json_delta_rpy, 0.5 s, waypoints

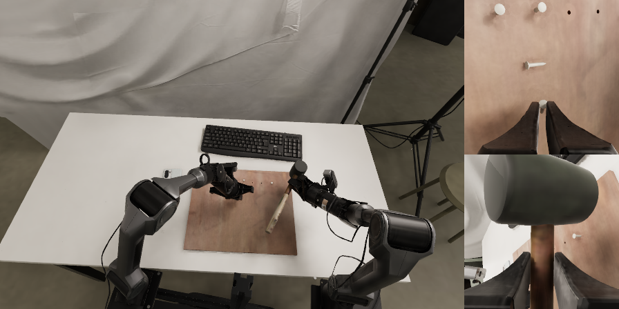R 338 -191 123, 65 61 -46, -19 -46 -87, 19. L 314 0 46, 7 -41 -91, -12 -91 40, 6. Camera -104 15 946, 56 2 -83, 5 -100 1

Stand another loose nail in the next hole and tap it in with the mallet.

{"right": {"grip": 0.00}, "left": {"position": {"x": 49.2, "y": -51.9, "z": 25.9}, "rotation": {"roll": 7.9, "pitch": -32.6, "yaw": -16.2}, "grip": 0.00}}
